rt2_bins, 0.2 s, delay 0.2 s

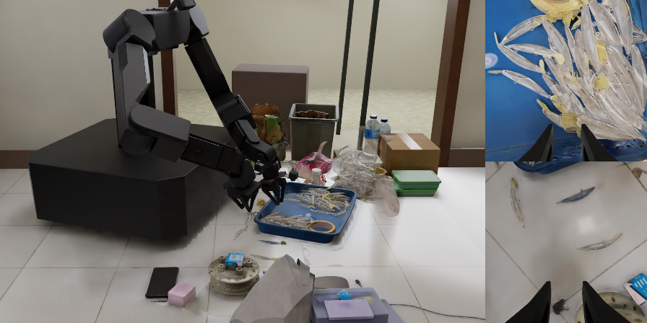R 388 -219 166, 5 31 -95, 94 -33 -5, 26. L 421 29 87, 31 0 -95, -23 -97 -7, 22. Camera 904 -1666 876, -32 88 -34, 94 34 0

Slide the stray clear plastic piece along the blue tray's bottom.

0 128 128 128 128 128 128 188 144 147 123 123 123 175 195
